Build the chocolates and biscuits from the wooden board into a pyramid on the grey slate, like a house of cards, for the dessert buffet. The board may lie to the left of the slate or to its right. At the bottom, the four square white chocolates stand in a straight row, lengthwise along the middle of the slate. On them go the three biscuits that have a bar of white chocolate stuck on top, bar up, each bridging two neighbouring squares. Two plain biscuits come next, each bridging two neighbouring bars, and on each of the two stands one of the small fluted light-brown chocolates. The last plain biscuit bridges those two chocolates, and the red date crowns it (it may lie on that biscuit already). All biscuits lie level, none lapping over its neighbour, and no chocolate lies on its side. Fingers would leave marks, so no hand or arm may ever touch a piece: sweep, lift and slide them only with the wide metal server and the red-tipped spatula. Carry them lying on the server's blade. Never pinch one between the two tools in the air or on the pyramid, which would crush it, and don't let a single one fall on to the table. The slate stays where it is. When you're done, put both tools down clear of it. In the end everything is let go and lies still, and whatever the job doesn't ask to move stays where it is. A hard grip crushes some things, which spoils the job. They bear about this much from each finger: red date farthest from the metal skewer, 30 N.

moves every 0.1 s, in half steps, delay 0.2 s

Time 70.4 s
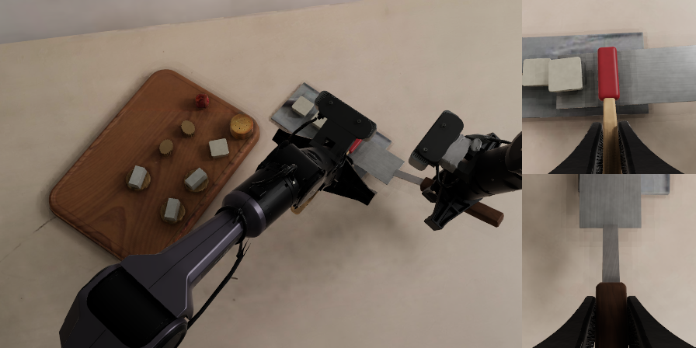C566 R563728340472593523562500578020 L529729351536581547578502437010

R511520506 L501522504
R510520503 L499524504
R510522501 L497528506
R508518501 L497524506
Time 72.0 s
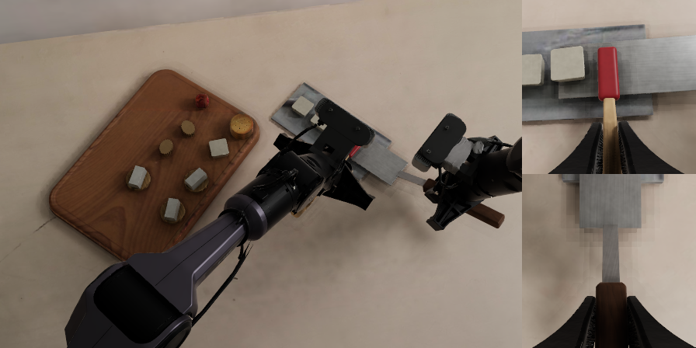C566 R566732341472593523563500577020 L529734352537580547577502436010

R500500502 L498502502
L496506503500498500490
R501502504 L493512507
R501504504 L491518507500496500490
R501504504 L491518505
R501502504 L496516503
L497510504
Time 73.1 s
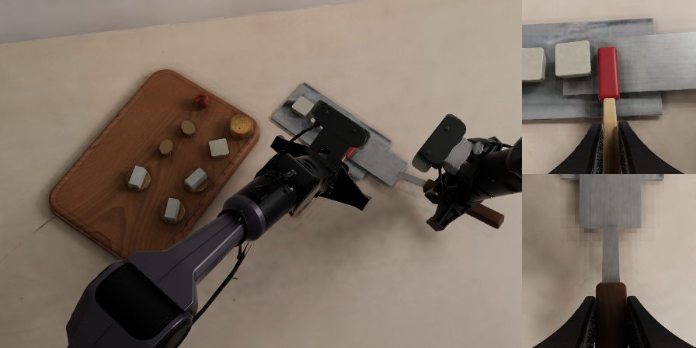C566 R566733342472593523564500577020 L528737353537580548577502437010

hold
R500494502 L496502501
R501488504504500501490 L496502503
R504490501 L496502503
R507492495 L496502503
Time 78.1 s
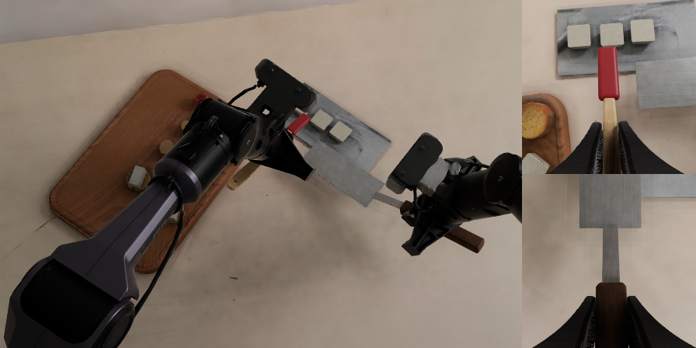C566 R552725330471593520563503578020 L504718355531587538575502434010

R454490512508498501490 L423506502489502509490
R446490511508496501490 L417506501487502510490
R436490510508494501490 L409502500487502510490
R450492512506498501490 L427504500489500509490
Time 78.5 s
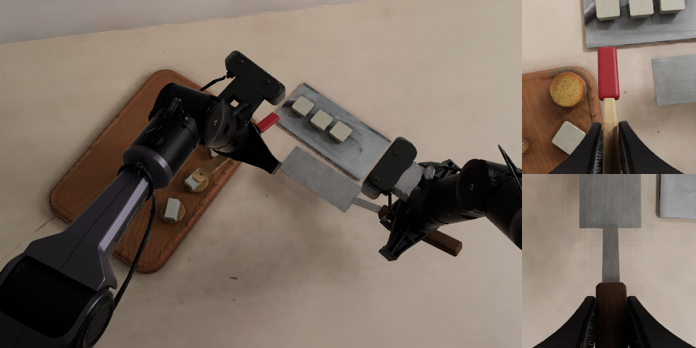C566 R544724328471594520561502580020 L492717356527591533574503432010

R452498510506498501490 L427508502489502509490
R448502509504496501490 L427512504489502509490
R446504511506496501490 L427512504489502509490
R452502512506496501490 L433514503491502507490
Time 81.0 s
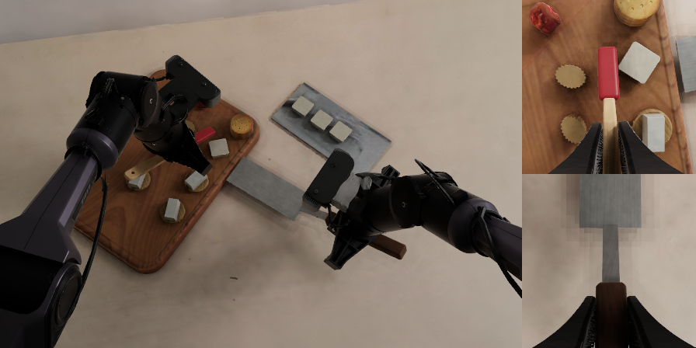C566 R528730328470593520556500583020 L470726356519596522572502431010

hold
L498504502
R500500502 L498508502
R500502502 L498514502
R500504502 L496520501
R499504504 L498520502
R500504502 L498518502
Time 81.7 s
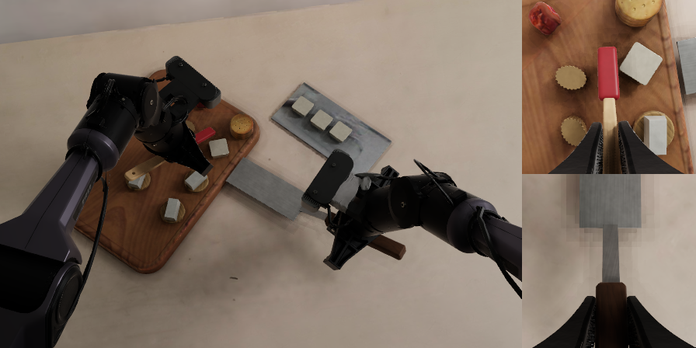C566 R528731328470593520556500583020 L470727357519596522572502431010

L498512502
L498506500
hold
hold
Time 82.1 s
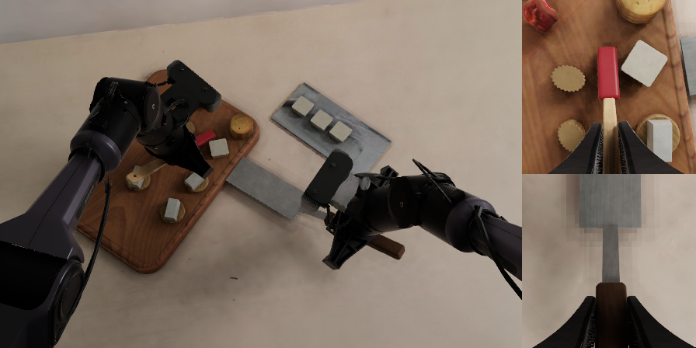C566 R528731328470593520556500583020 L469729357518596522572502431010

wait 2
L500494498500500498490
L503486496
L509488491502502498490
L514488486
L521488481502504498490
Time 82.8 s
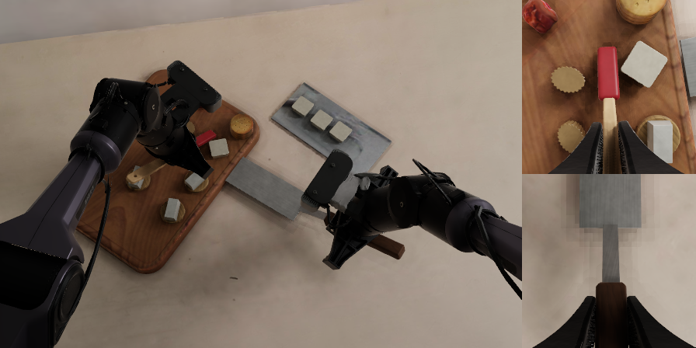C566 R527731328470593520556500583020 L470729357519596522572502431010

L531488476502508498490
L534488474502508498490
L533488476502508498490
L529488480502506498490
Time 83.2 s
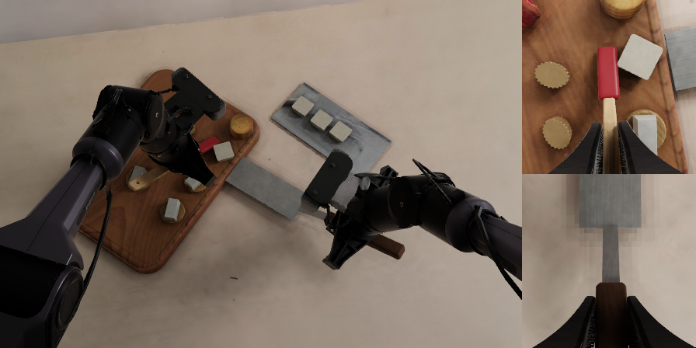C566 R527731328470593520556500583020 L472729353519596522570502429010

L526488483502506498490
L524488485502506498490
L522488485502506498490
L522490485502506498490
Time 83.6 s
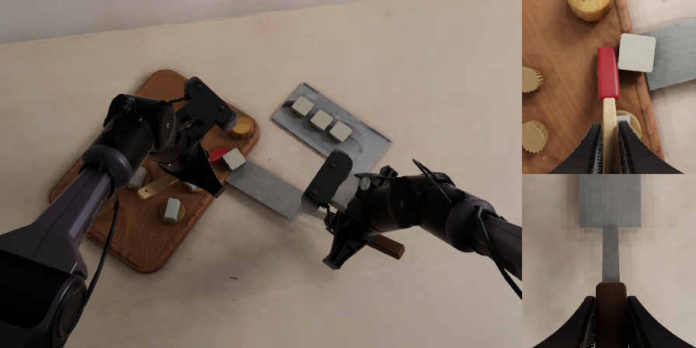C566 R527731328470593520556500583020 L475729350520596521568502426010

L522488485502506498490
L520488489
L517488492
R500498500 L508488499
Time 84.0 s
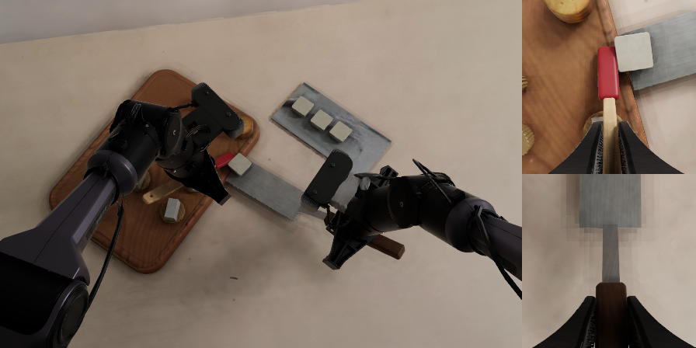C566 R527731328470593520556500583020 L478729348520596520566502425010

R500496500 L501488504503498496490
R500490500 L499480508
R500486500 L494472511
R500482500 L497464510
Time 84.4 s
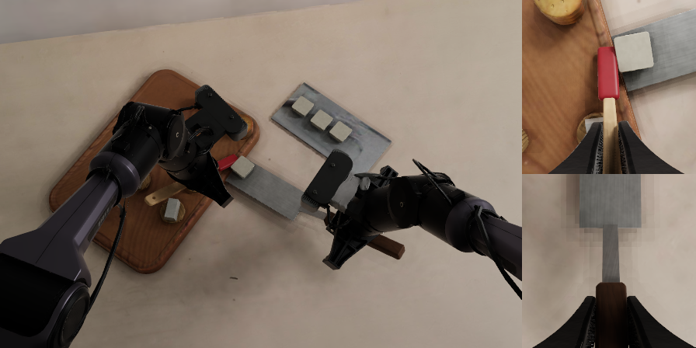C566 R528731328470593520556500583020 L478729347521596520565502424010

R500478500 L497460508
R498480502 L499466504
R497482504 L499472504
R497486506 L499478504
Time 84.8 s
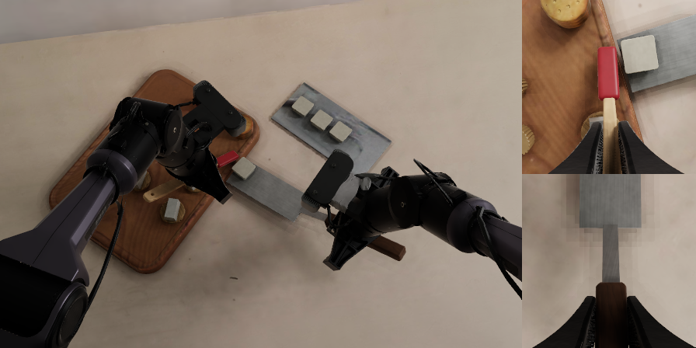C566 R528730327470593519557501582020 L478727348521596520565502424010

R497486506 L499480504
R497486504 L501480504
R497486504 L501480504
R499490504 L499484504
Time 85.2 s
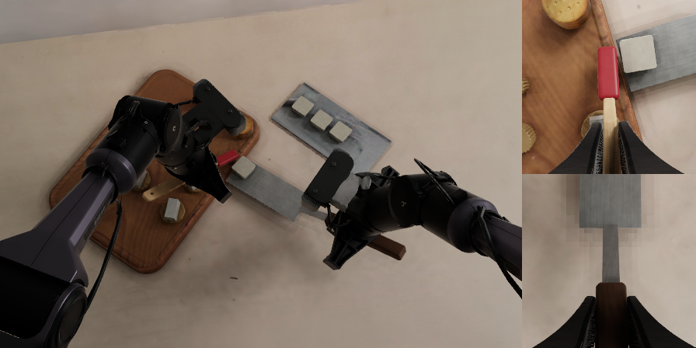C566 R528730328470593520557501582020 L478726348521596520565502424010

R500494502 L500490502
hold
hold
hold
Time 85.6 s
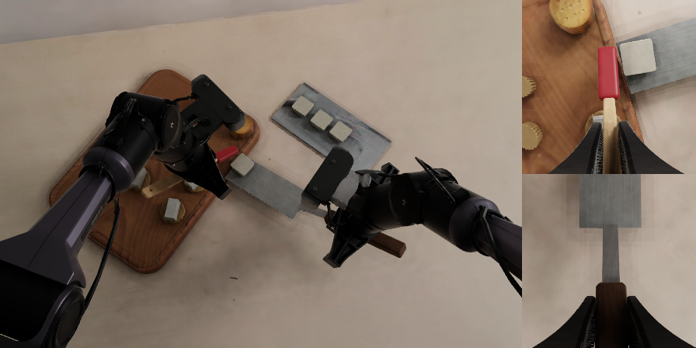C566 R527728328470593520556500583020 L478724348521595521565502424010

hold
R504496501 L504492501
R506492501 L510482499
R524486503500502500490 L531466498504496497490
R539482507 L549456494505494495490
R555484509500504500490 L572458493507494493490
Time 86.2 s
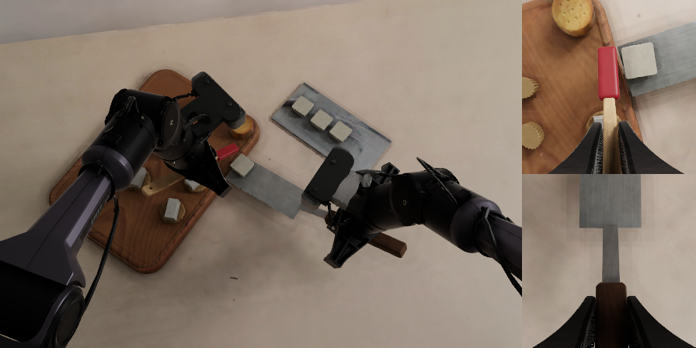C566 R528727328470593520556501583020 L479721349522595522566502425010

R564490506500504500490 L584464491509496491490
R562496502 L580474490509496493490
R563502500 L582486493511494491490
R563504498498504500490 L587494499513494490490
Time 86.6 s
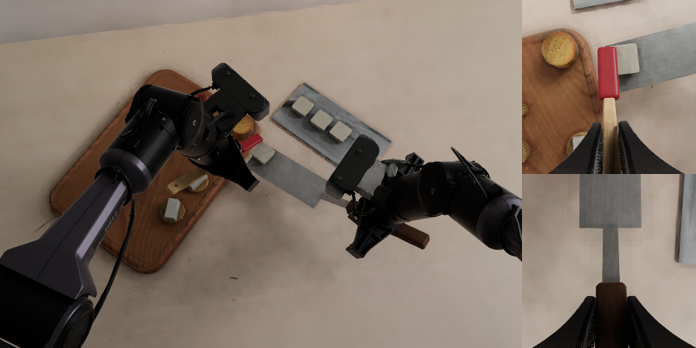C566 R538724330470593522558499582020 L491715347526593526569501427010

R561506500 L585502501513494490490
R563506500498504500490 L589508502513494492490
R563508500496504501490 L591516500511494491490
R561508498 L587518499511494491490
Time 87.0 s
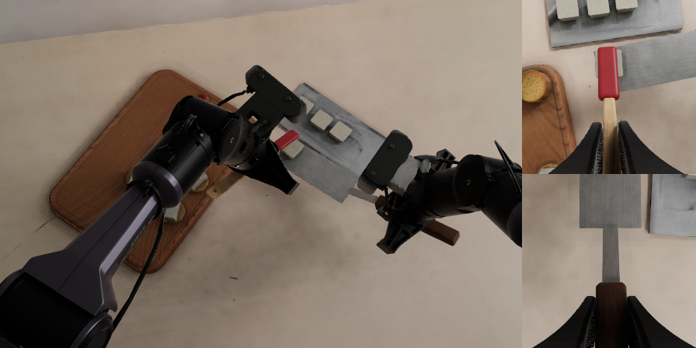C566 R548723332471593523559498581020 L504713347530589533571501430010

R561508498498504502490 L589518498511494491490
R561508498 L591518498511494491490
R559508498498504502490 L589518500511494491490
R555512499496504501490 L587530499513494492490
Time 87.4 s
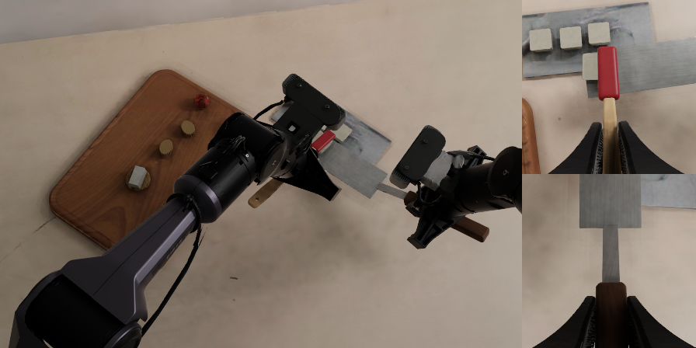C566 R559724333472593524561497579020 L518715346533586538574501433010

R551518499496504503490 L583544499513494492490
R546520500496504503490 L577550500511496491490
R534518501 L559540500509498495490
R520518499 L542540502506498497490
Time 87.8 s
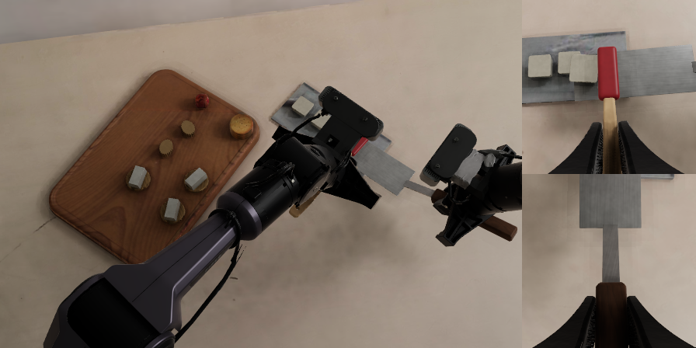C566 R568725334473593525563497578020 L531720345535582544576502436010

R512518500 L530540502506500497490
R508518499 L526542501506500497490
R506518499 L522542499
R506516499 L517540496
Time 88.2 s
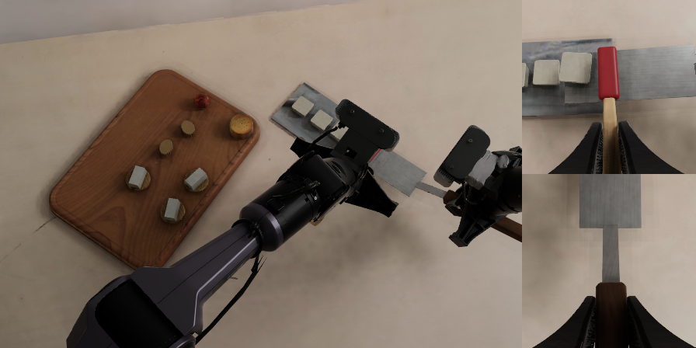C566 R571726334473593524562498578020 L535725346536580547578502437010

R506520499 L511538495
R506522499 L504534499
R506524499 L502532500
R504522499 L502528500
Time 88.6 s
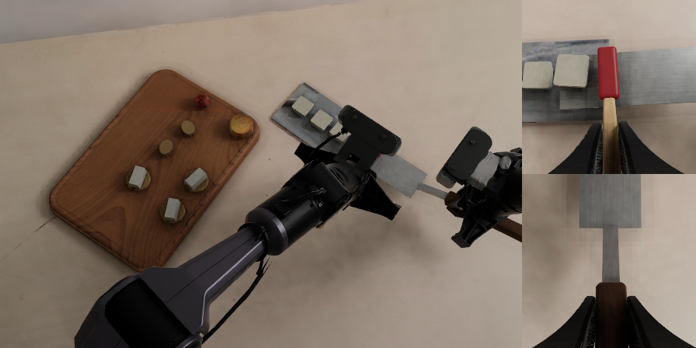C566 R572728335472593524562498578020 L537729346537580548578502437010

R504522497 L500528502
R504524497 L497528504
R505522495 L498526502
R503518494 L498524500
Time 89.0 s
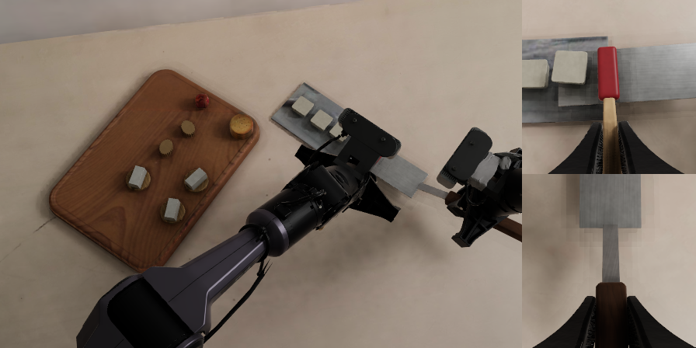C566 R573729335472593524562498579020 L537730346537580548578502437010

R503514494 L498520500
R501514494 L500518500
R501512494 L500518500
R501512494 L500518500
